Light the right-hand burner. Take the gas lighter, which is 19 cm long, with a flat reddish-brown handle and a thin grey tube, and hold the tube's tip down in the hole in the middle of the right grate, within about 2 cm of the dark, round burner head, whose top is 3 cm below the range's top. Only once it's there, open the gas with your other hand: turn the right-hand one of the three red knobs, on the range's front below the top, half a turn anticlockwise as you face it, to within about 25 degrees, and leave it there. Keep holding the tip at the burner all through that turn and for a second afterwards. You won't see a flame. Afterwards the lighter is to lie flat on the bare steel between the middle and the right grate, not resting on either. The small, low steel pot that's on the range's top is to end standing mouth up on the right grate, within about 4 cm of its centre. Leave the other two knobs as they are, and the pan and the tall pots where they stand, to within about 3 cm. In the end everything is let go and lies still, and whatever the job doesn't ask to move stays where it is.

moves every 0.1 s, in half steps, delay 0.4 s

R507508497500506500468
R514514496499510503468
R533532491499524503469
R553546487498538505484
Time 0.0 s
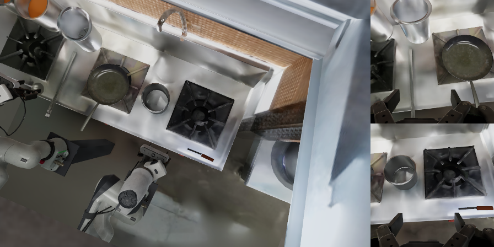C587 R467754235519588543591500458088e387705108 L307751314519588544588504452087e254707171

R571560483498548505500
R578568480495554504500
R583572481495556504500
R583572481493556505500
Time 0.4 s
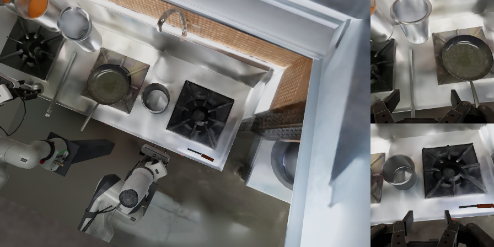C587 R469757234520589541588503452056e386704110 L307751314519588544588504452087e254707171

R583570481493556505500
R583568481493554505500
R583568481493554505500
R582570479493554505500
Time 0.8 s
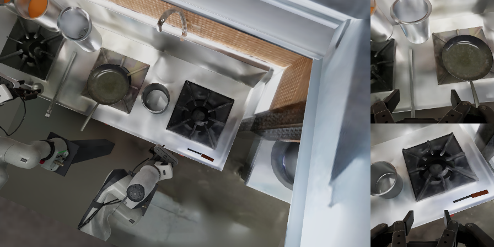C587 R478766232526590535574505433056e383699118 L307751314519588544588504452087e254707171

R582568479493554505500
R583566481493554505500
R584564484493554505500
R587562485495554504500
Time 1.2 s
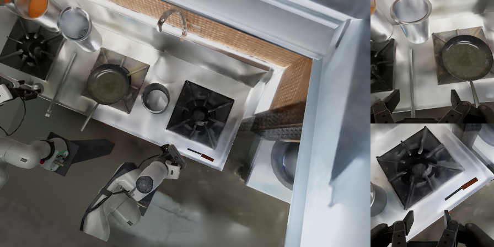C587 R488776229530592526553506416056e384690131 L307751314519588544588504452087e254707171

R588564487496554506500
R588564487496554506500
R587568490494552507500
R585570491496550506500
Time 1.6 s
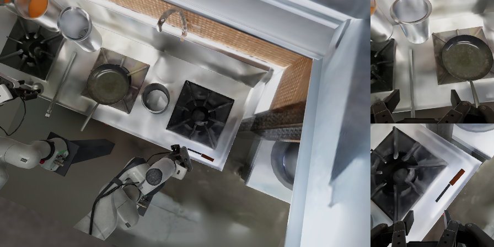C587 R499789225532594514525506403056e392683147 L307751314519588544588504452087e254707171

R570554497497538503500
R566558498497532503500
R566562496499530503500
R568566496499532503500
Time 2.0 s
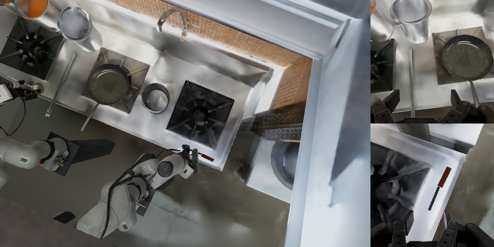C587 R509799221531595503498504400056e404678160 L307751314519588544588504452087e254707171

R569574495499532503500
R569580495499532503500
R570584497502532504500
R555562503502522504500
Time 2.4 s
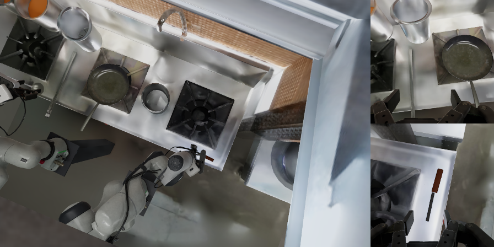C587 R517808219529596496482502402056e418678168 L307751314519588544588504452087e254707171

R547566504501518502492
R545570503500516500492
R541570500501514497492
R533576501502510499500
